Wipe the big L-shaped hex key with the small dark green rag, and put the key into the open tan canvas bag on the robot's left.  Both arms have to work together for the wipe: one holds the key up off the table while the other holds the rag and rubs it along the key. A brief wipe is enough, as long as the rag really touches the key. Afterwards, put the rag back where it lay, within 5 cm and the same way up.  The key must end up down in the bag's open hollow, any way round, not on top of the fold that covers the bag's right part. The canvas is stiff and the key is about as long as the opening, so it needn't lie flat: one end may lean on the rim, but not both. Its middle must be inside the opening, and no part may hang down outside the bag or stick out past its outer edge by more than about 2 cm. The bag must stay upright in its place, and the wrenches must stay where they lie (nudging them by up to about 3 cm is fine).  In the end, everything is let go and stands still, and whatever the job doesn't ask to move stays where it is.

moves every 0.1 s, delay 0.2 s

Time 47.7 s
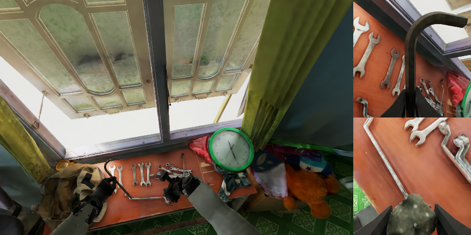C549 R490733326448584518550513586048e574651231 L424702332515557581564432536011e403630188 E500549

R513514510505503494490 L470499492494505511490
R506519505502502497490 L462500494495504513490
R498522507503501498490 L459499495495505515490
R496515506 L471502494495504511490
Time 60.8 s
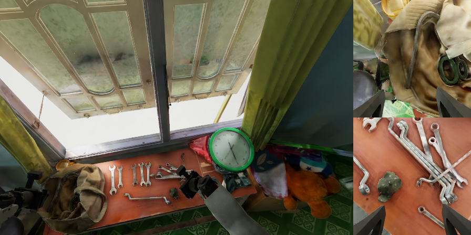C549 R511723332460584536563497577065e584652220 L353700311485588546598521492059e364582203 E500549

hold
hold
hold
hold
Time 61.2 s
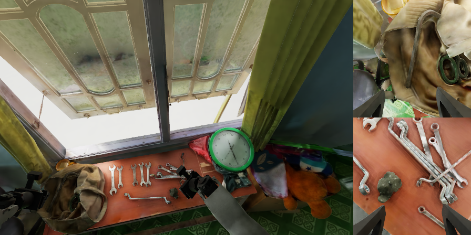C549 R511723332460584536563497577065e584652220 L353700311485588546598521492059e364582203 E500549

hold
hold
hold
hold
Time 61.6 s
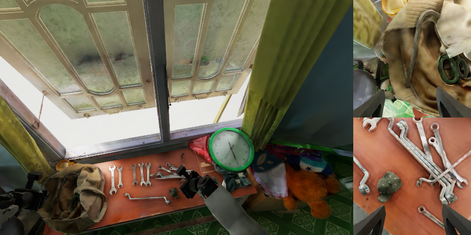C549 R511723332460584536563497577065e584652220 L353700311485588546598521492059e364582203 E500549

hold
hold
hold
hold
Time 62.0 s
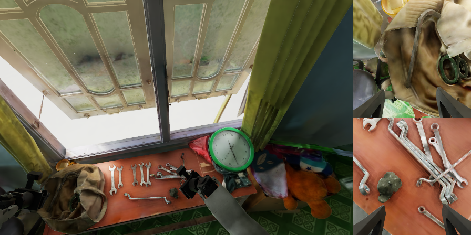C549 R511723332460584536563497577065e584652220 L353700311485588546598521492059e364582203 E500549

done
